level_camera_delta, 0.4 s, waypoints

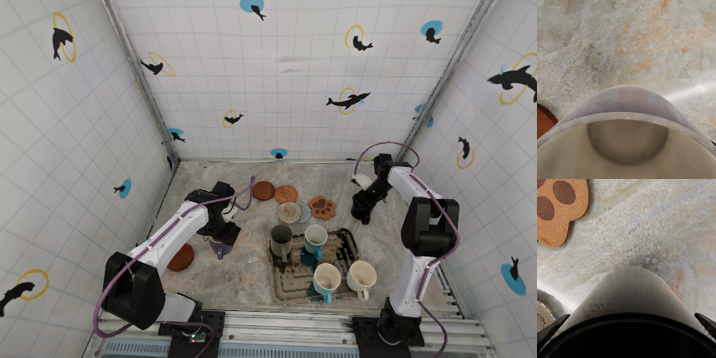R 373 776 542, -14 98 17, 85 3 53, 80. L -172 732 372, 0 99 11, 94 4 -34, 85. Camera 864, -1 75 66, 100 1 0

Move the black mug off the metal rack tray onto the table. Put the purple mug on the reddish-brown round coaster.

R504521508505498499459 L390505560506514490459
